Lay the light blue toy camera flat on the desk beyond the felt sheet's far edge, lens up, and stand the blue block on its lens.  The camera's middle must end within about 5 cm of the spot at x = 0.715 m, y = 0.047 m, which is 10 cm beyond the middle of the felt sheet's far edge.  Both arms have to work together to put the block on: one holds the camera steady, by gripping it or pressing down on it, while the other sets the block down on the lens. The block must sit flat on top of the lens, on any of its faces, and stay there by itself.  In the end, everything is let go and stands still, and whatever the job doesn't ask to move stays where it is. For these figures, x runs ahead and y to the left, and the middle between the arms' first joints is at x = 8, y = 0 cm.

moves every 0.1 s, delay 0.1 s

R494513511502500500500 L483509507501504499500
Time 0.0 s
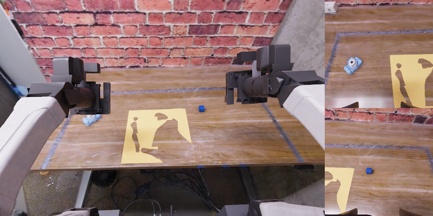C546 R562605360493565576600500508073 L440609352497569572600502502074

R488527522504500500500 L466518514503507499500
R483552531504501500500 L449534519504516498500
R480578531501502500500 L447556518500525497500
R480590531500503501500 L450570519499533495500
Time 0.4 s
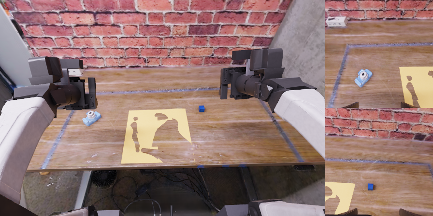C546 R556608373491548587599499511073 L421609360499559581600503500074

R482591528500504501500 L456569520502538494500
R486585525502504501500 L464562520506540493500
R488583521502504500500 L468552523510540494500
R492578513501504500500 L474536526516538495500
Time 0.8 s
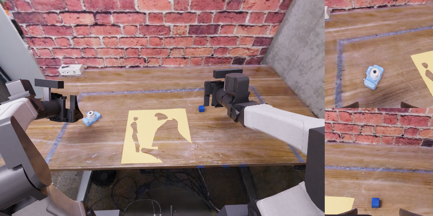C546 R549627388491534594600500510073 L402632366527560575595494470074

R495574507501503500500 L479530524518536496500
R498565501498503500500 L489528519516528497500
R500558497495503499500 L495527516515521499500
R501544492494502499500 L501517509510513499500
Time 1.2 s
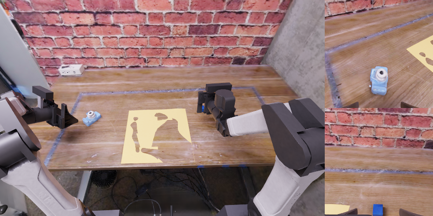C546 R547642394492526596600499508073 L395642373551549571583495444074

R501532490494502500500 L502510504506507499500
R502526488493501500500 L501506501503504499500
R502524489494501500500 L501507499
R501524489494501500500 L500508499
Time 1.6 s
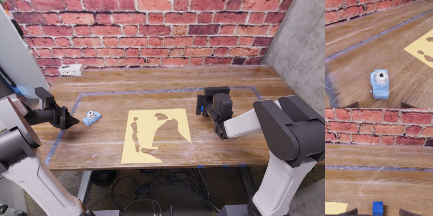C546 R547644394493526596600499508073 L396642374554546571579500439074

R501524489493501500500 L501510498499501497500
R501522490494501500500 L500510498499500497500
R500513494496501500500 L500507497
R500506497 L500504498
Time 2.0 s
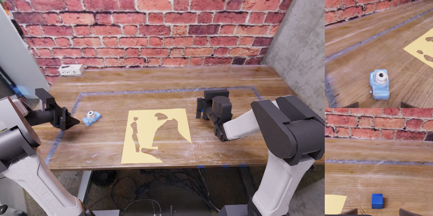C546 R548649391493531595600499507073 L396643374556545570579499438074

L501503498
L501503499
L501503499
L501503498
L501503498
L501503498
L501503498
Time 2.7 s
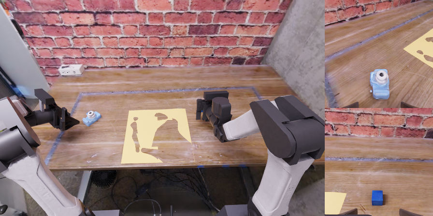C546 R548650391494532595600499507073 L396643374556544570579499438074

L501503498
L501502499
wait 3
R498505508500500500488 L509508505
R497511516500500500488 L518515511
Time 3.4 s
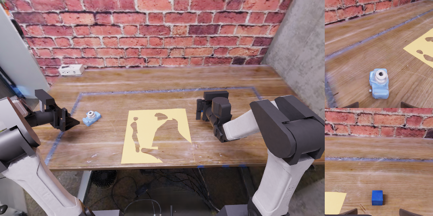C546 R548650391494532595600499507062 L395644374555544571579501439074

R497514525 L523522513497501498500
R497508531503500500500 L528525516495502498500
R497500531505501501500 L522524517496502498500
R498498529505501501500 L516524514495500498500
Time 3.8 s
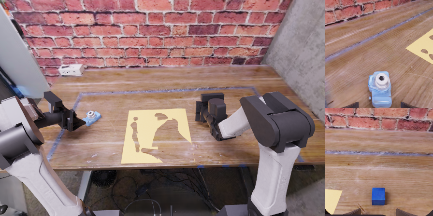C546 R547658397494535594600499507061 L401651380557543571578501437074

R500497524504501501500 L511519511496499499500
R501496520504501501500 L509514509496499500500
R501493515504500501500 L508508505496500500500
R501492512503500501500 L506504504
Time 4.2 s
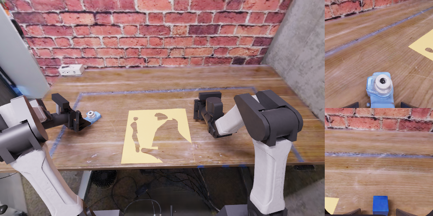C546 R546660400494534594600499507061 L402656382557543570578499438074

R500491511503500500500 L504501504
R500491511503500501500 L504499504
R501492510503500500500 L504499504
R501493509 L504499504
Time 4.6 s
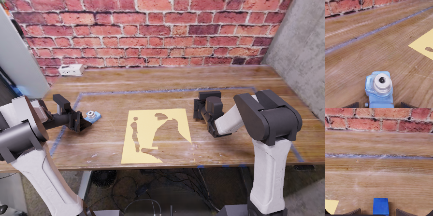C546 R545659401494533594600499507061 L403657382557544570578498438074

R500495507 L503498504
R500497504 L501497504
R501499502 L499496504
L497496504
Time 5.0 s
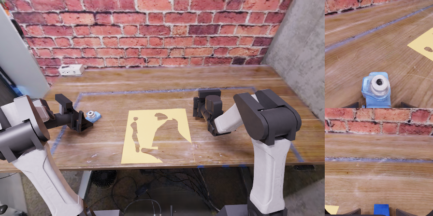C546 R545658403494532594600499507061 L404658382557545569578497437074

L498497503
L499498501
hold
hold
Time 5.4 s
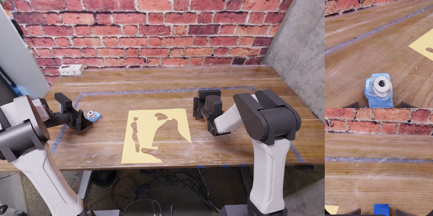C546 R545658403494532595600499507061 L403657383557545569578498437074

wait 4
R500500500500500500460 L500500500501500500460
R500500500500500500460 L500500500501500500460
R500500500500500501460 L500500500501500500460
R500500500500500501477 L500500500500500500460
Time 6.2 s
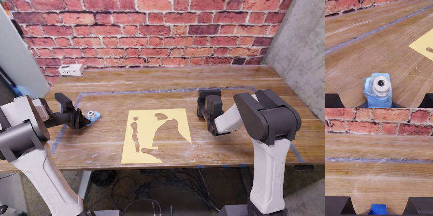C546 R546658403494532595600499507021 L403657383556545569578498437041

R500500500500500500480 L501500500500500500461
R500500500500500500480 L500500500500500500461
R499500500500500500480
R499492500 L503482501
R499484500 L505464502
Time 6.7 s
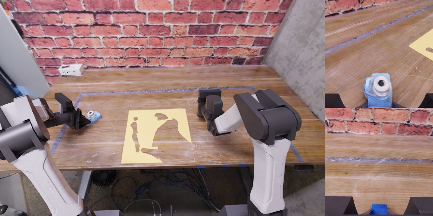C546 R546658403494532595600499506021 L404657383557545569578497437041

R495472502501498500490 L519445510501501500490
R492460502501496501490 L530428521504502502490
R484450507503490501490 L547426532506505503490
R476441512506484502490 L557435536506506503490
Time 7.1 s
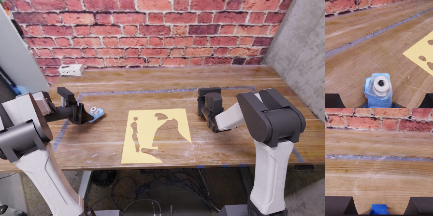C546 R545655403493538592600498509021 L413645387560546566576495435041

R467443516507478502490 L564457534503507501490
R463451514506474502490 L564473532501506501490
R459461513505472501490 L562483533501506501490
R456467512504470501490 L561492535500506500490
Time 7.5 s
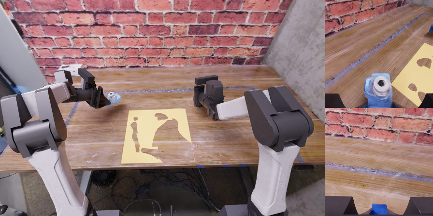C546 R535643409472534590595500530021 L436635399566545560567499426041

R455475512503470501490 L561505535498506500490
R454487511502469500490 L561513533497506500490
R456500507500469500490 L561516533498506500490
R458504505499469500490 L560515534500506500490
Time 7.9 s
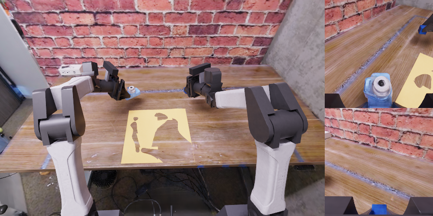C546 R523636415448531579583500555021 L458639411573546552559498419041

R461502504500469500490 L555517532500506500490
R463498504501468500490 L551520530500507500490
R467498503502470500490 L540524524499506500490
R471499503503472501490 L531526519499505501490
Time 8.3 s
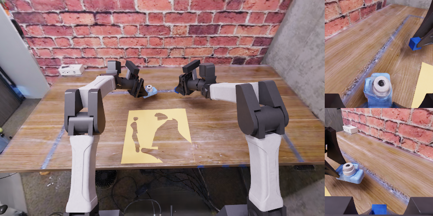C546 R512637418427533560564502577021 L477647421578545544551498414041

R476501501502478501490 L520525513500503501490
R479503501502483501490 L512522510
R483503500502489501490 L505514506
R484504501501494501490 L502507506
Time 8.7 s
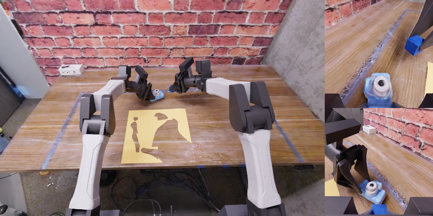C546 R506638420417531547550501587021 L483656424579546541548496412041

R488504498500496500490 L501501504
R492503498 L501501503
R493502496 L501501502
R493501496 L501501501
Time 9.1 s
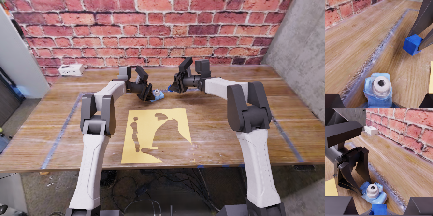C546 R506638421417531546549501587021 L483656424578546542548498412041

R493502496
R493502496 L501501501
R493502496
R494502497
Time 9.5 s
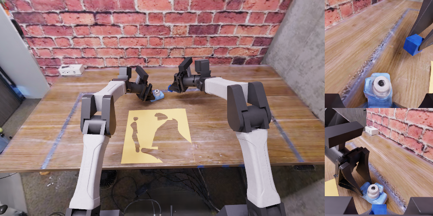C546 R505638420416531545548501588021 L483657425578546542548498412041

R496502498
hold
hold
hold
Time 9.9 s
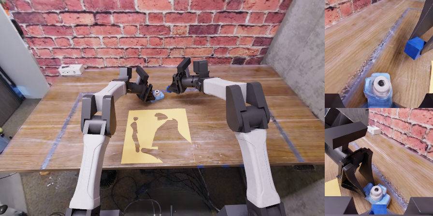C546 R504639420416531544547501588021 L483657425578546542548498412041

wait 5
R490500505 L500501500
R478500510 L500502500
R467502514 L500502500
R460506514 L500503499
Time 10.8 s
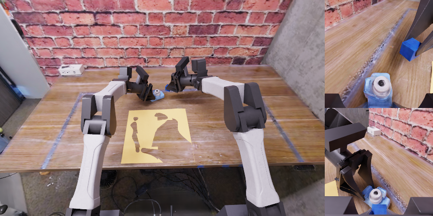C546 R499638423415530543545500589021 L483656425578546542548498412041

R464511514498502500490 L500503499
R471514514497504500490 L500502499
R484517512497505500490 L500502499
R493519510498505500490 L500502499
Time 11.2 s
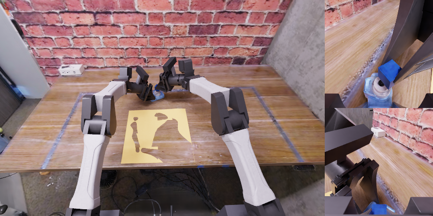C546 R486642426414531541543500590021 L483657425578546542548498412041

R499516506498505500490
R500512505499504500490 L500502499
R500507503499504500490
R500507502498503500490
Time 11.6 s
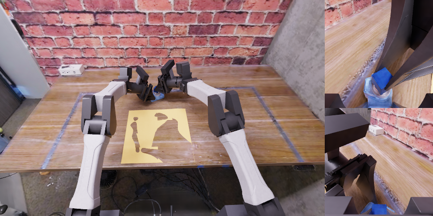C546 R486645427415530543545499589021 L483657425578546542548498413041

R500508501497503500490
R500507501497503500490
R500506501498503500490
R500505501498503500490
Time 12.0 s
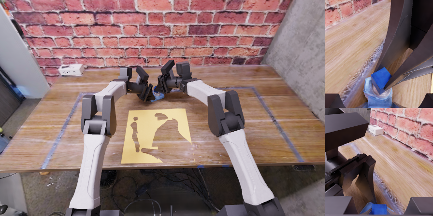C546 R486645427415531543545499589021 L483657425578546542548498413041

R500506500498502500490
R500506500
R500505499
R500505499
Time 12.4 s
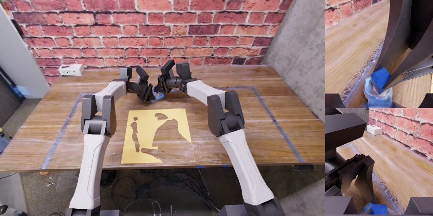C546 R486645427416531544547500589021 L483657425578546542549498413041

R500505499
R500505499
R500505499
R500505499
R500505499
R500505499
R500504499
R500504499
R500504499
R500504499
R500504499
R500504499
R501504499
R501504499
R500504499
R500497499
R500491500501500501490
R500491500501500501530
R500491500501500500530
R500489500501500501527 L499500500
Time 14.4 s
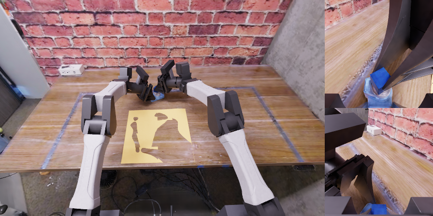C546 R486646427416531544547501588044 L483657425578546542548498412041

R500483501503500501506 L498500501
R500468502505500502500 L497500502
R500455503508500503500 L496500502
R500441503510500503500 L496499503501499501507
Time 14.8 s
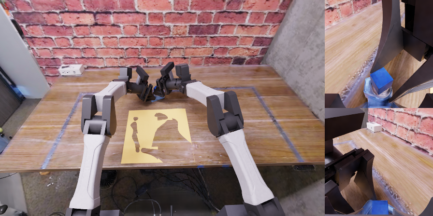C546 R486648427416532544547502588050 L483657425579546542548498412041

R500428502512500504500 L495499504
R500413502515500505500 L495499504501499501514
R500401501517500506500 L495498504
R515396496514500505500 L495497504501499501530
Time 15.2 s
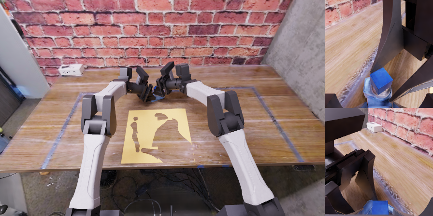C546 R486645427416531544547501588050 L483657425579546542548498412056

R531399491510500503500 L495496504501499501519
R543413486506500502500 L495492505502499501509
R552426487505499502500 L495489507503499500500
R551440489504499501500 L495480508505499500500
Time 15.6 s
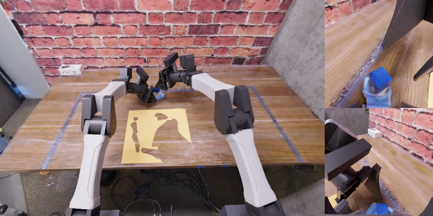C546 R494632423417533544548504588050 L483657424579546541548497412073

R542447490504498501500 L495471509507499500500
R522448492507497501500 L495462510509499500500
R509445494510496502500 L495451511510499500500
R502442495512496503500 L485440505509499500500
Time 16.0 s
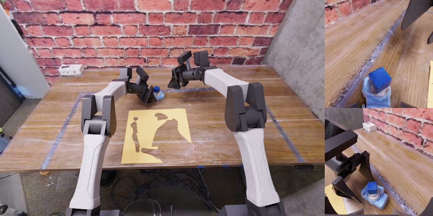C546 R506634422419539544550510586050 L483657424579546541548497412073

R500441496513496503500 L474428499508499500500
R501441496513496503500 L466420496508499500500
R501441497513497503500 L457419495508499500500
R501445497512497503500 L457431497508499500500
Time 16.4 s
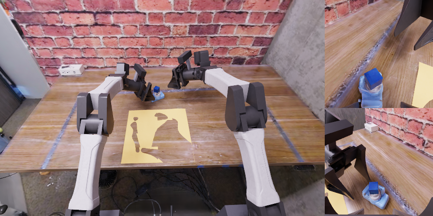C546 R505630421417536543548508587050 L478647418579548537547490412073

R501456498509498502500 L463441500509499501500
R501472498506499501500 L476452504510500501500
R500488500 L486457507511500501500
R501498501 L491459509512500501500
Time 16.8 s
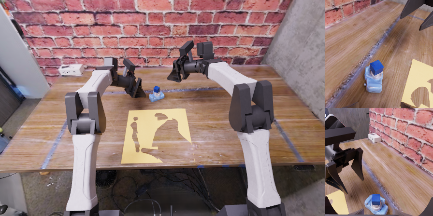C546 R505619420415531543546502589050 L471641416579548537548489413073

R501501502 L492463507511500501500
L492464507510499502500
L492464507510499502500
L493466507509499501500
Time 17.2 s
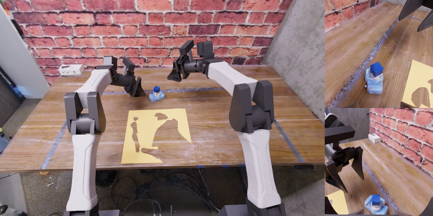C546 R505619420415531543546501589050 L471639417580547538547491412073

L493473506507499501500
L494487503503499501500
L495501501
L497510500
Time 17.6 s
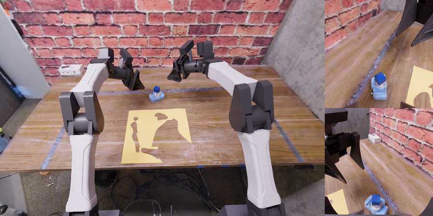C546 R505619420415531543546501589050 L469630418579545541547499412073

L499510500
L500510500
L499509500
L500509500
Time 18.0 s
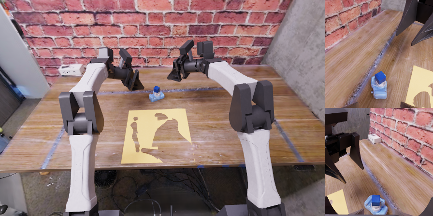C546 R505618420415531543546501589050 L469630418579545541547499412073

R500502501 L500509500
R500503501 L500509500
R500503501 L500508500
R500503500 L500508500
R500503500 L500508500
R500503500 L500507501
